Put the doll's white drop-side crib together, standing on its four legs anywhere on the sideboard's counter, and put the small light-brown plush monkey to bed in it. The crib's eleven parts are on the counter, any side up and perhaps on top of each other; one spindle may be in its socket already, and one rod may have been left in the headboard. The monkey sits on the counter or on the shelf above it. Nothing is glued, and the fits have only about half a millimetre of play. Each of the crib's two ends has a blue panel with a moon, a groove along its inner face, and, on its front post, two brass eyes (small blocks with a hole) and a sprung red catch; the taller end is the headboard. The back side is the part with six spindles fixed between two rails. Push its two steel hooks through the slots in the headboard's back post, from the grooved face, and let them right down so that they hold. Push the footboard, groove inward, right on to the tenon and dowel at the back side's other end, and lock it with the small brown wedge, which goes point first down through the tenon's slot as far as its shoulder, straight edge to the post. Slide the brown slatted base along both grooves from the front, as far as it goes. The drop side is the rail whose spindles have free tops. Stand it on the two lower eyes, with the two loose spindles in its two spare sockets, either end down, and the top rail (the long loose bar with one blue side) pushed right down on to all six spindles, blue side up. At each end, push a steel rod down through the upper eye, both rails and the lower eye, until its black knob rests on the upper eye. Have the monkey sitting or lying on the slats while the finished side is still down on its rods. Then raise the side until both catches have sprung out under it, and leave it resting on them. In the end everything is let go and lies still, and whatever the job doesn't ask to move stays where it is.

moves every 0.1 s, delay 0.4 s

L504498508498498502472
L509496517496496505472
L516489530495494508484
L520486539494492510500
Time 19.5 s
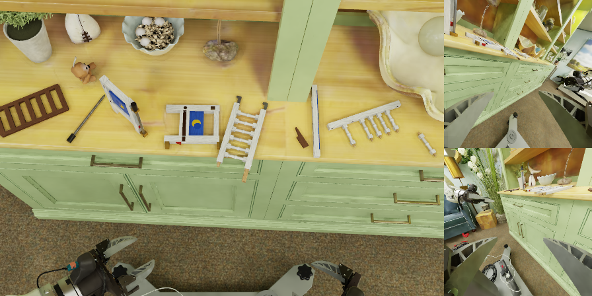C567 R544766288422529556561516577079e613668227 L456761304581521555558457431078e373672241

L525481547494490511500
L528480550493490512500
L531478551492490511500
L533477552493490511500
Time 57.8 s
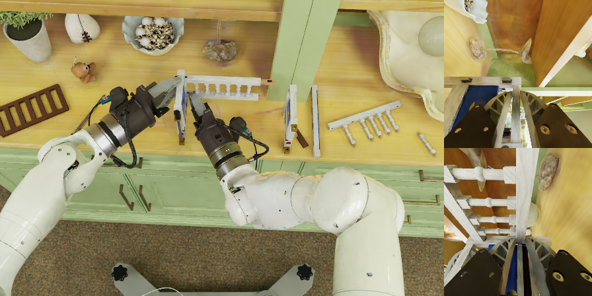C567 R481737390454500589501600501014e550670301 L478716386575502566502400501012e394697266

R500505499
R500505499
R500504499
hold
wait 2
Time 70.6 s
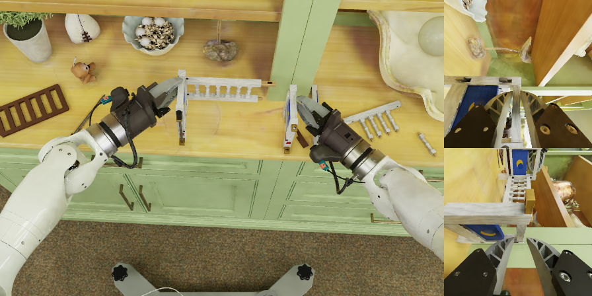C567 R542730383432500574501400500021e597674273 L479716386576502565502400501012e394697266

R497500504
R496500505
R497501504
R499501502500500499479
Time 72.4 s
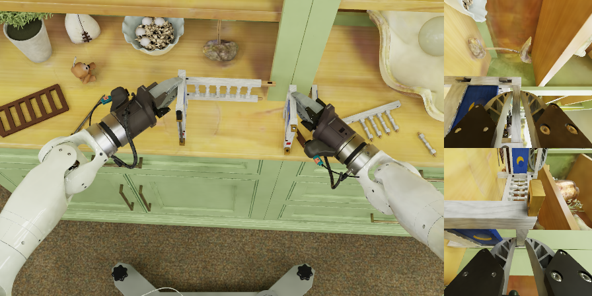C567 R539726384432500574500400501012e597672274 L479716386576502565502400501012e394697266

R500497501
R500497501
R500497501
R500497501
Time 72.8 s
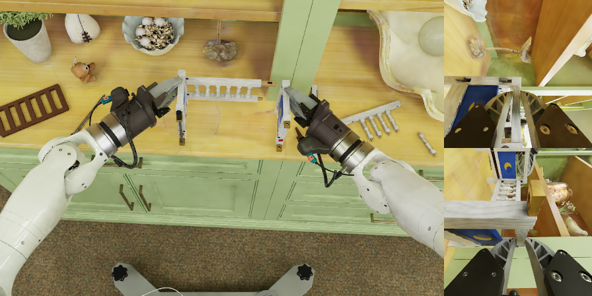C567 R534721383432499574502400500012e599670272 L479716386576502565502400501012e394697266

R500497501
hold
hold
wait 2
R497500502
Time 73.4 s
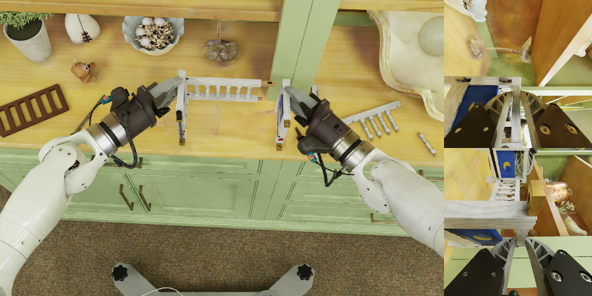C567 R534721384432498574503400500012e599670272 L479716386576502565502400501012e394697266

R494500503501499501490
R492501503
R496503502
R499503500
R500502500
R499502500
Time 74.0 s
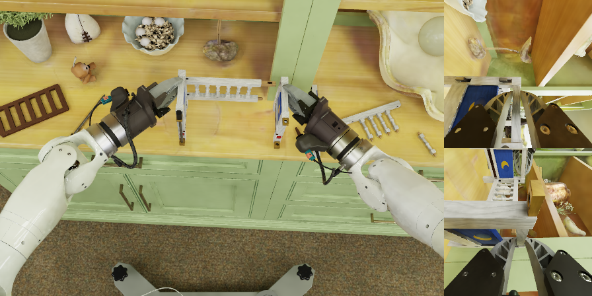C567 R533720385432496573504400499012e598670273 L479716386576502565502400501012e394697266

R498502500
R497502499
R497502499
R496502499
R496502499
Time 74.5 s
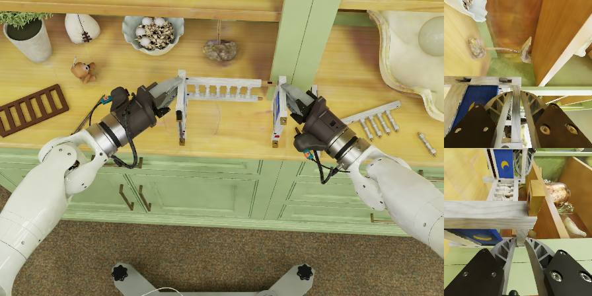C567 R532720385432497573504400499012e598670274 L479716386576502565502400501012e394697266

R495502499
R495502499
R496501499
R497501499
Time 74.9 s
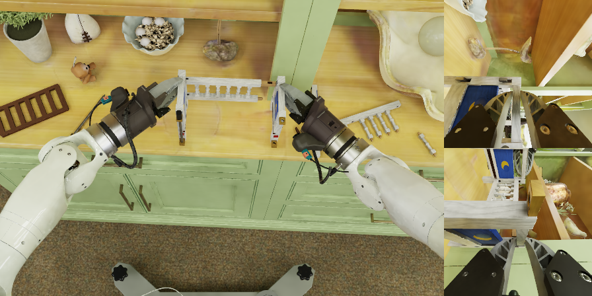C567 R531720385432497573504400499012e598670274 L479716386576502565502400501012e394697266

R497501499
R497501499
R497501499
R498501499
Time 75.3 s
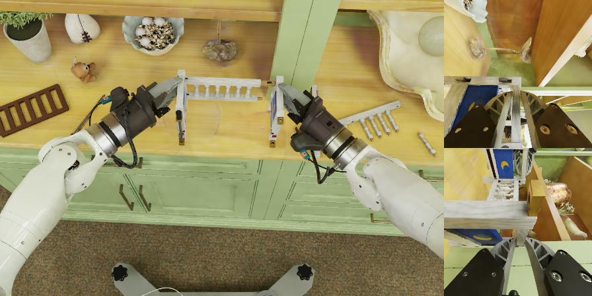C567 R531721385432497573504400499012e598671274 L479716386575502566502400501012e394697266

R498501499
R498501499
R498501499
R499501499
hold
R501501499
R504502498
R504502498
R503501499
R503501500
R502501501
R502501501
R502502501
R501502500
hold
R501500499
hold
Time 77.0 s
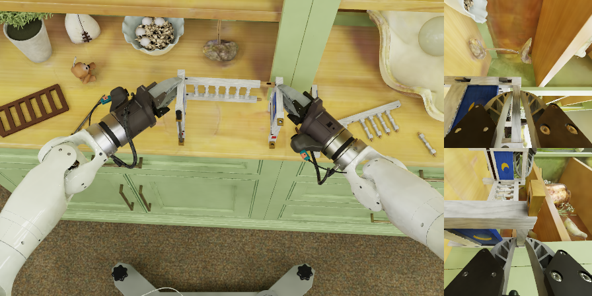C567 R531721385432496573504400499012e598671274 L479716386575502566502400501012e394697266

R501499500
R500500501
R499500501
hold
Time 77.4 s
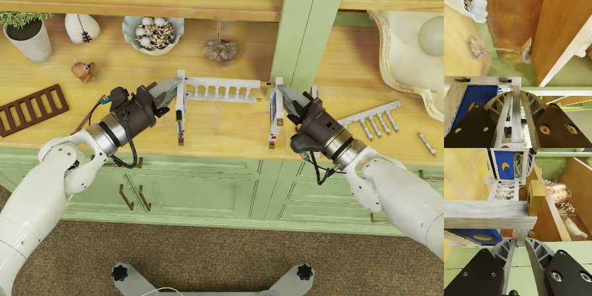C567 R530721385432497573504400499012e597671274 L479716386575502566502400501012e394697266

hold
hold
hold
R502500499
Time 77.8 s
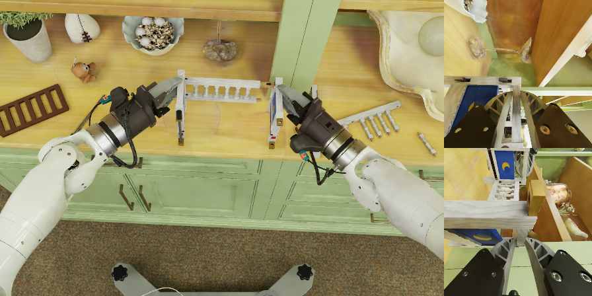C567 R530721385432497573504400499012e597671274 L479716386575502566502400501012e394697266

R505501498
R504501499
R503501500
R502501501
R501501501
R501502500
R501502499
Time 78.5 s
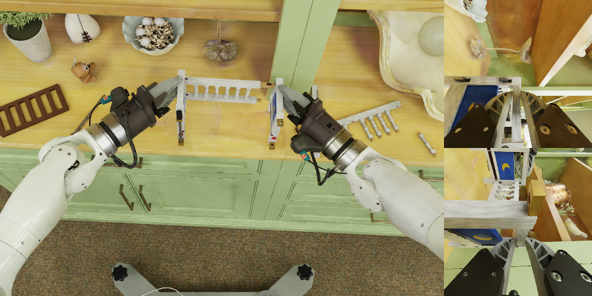C567 R531721384432496573504400499012e598671274 L479716386575502566502400501012e394697266

R501501499
R501500498
R501500499
R501499500
R500500501
R499500501
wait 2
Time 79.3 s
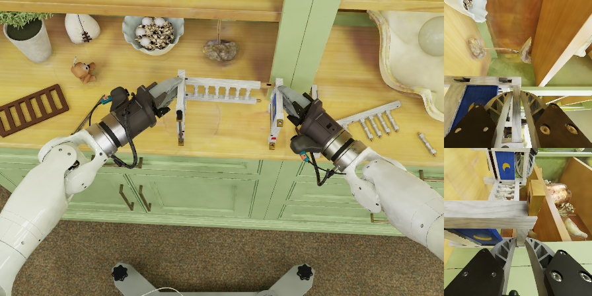C567 R530721385432497573504400499012e598671274 L479716386575502566502400501012e394697266

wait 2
R502500500
R504500500
R506500500
R505500500
R505500500
R505500500
R505500500
R504500500
R504500500
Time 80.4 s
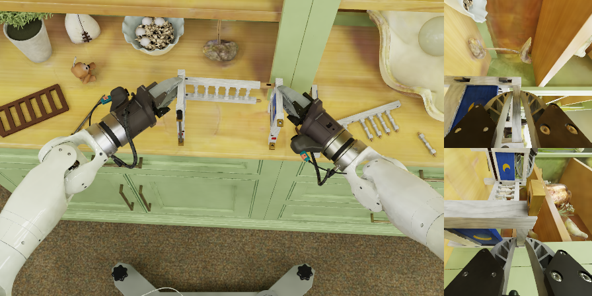C567 R531721384431497573504400499012e598671274 L479716386576502566501400501012e394697266

R504500501
R503500501
R502500501
R502500501
R502500501
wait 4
R501501502499499501490
R501502504499498502490
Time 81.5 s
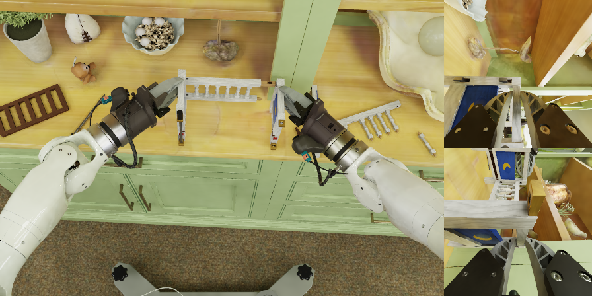C567 R531721384432497573504400499012e597671274 L479716386576502565501400501012e394697266

R501503504
R499503501
R499500500
R497500500
R496500500
R495499500
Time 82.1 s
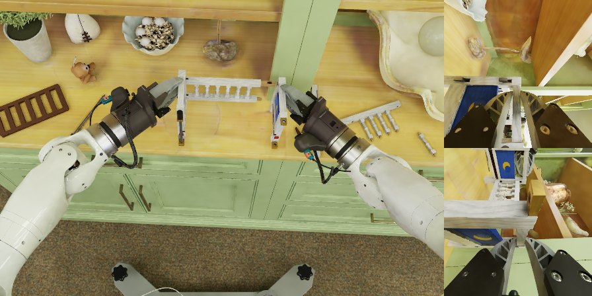C567 R532722385431496572505400500012e597672275 L479716386576502565501400501012e394697266

R495499500
R494499500
R494499500
R494499500
R496499500
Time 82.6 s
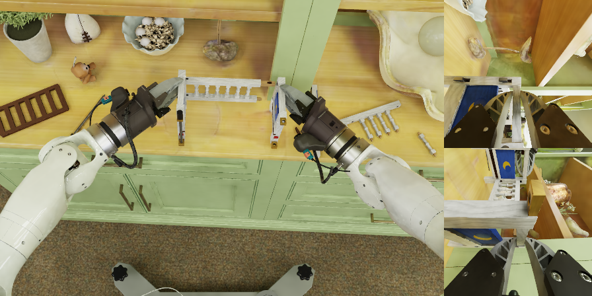C567 R532722385431496572505400500012e596672275 L479716386576502565501400501012e394697266

R497499500
R497499500
R497499500
R498499500
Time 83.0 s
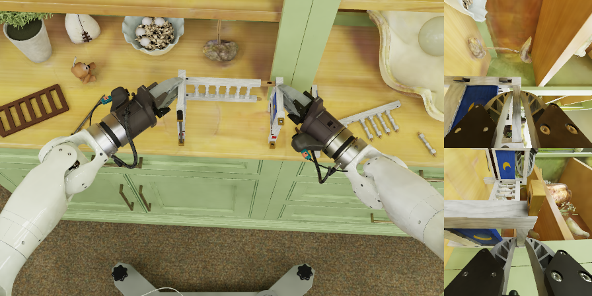C567 R531722386431496572505400500012e596672275 L479716386576502565501400501012e394697266

hold
hold
hold
R496499500
R492499500
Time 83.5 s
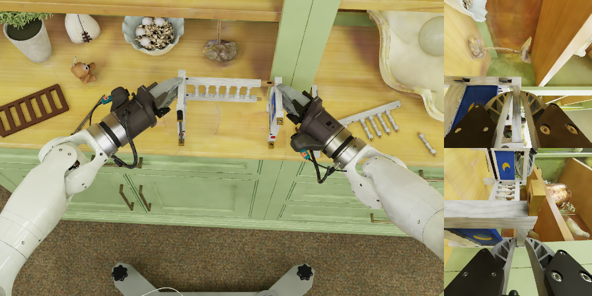C567 R530722386431496572505400500012e596672276 L479716386576502565501400501012e394697266

R489498500
R490498501500499500490
R494499501
R497499501
R499499501
R498499500
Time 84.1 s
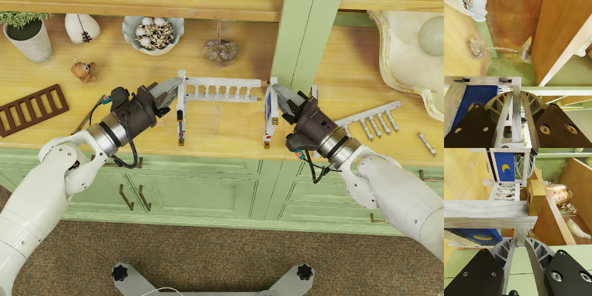C567 R527722386430496572505400500012e596672276 L479716386576502565501400501012e394697266

R496499500
R495499500
R495499501
R496499500
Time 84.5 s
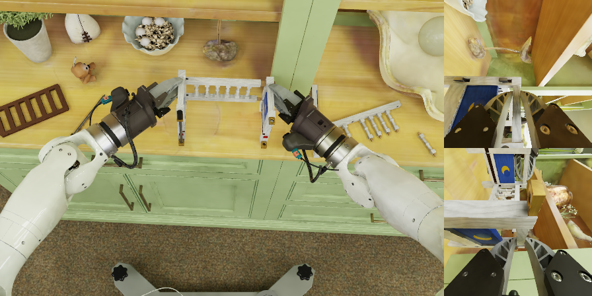C567 R525722386430497571505400500012e595672277 L479716386576502565502400501012e394697266

R496499500
R496499500
R497499501
R498499501
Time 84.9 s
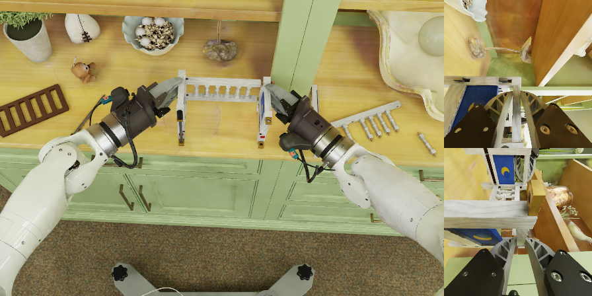C567 R524722386430496571505400500012e595672277 L479716386576502565502400501012e394697266

hold
hold
hold
L500504499
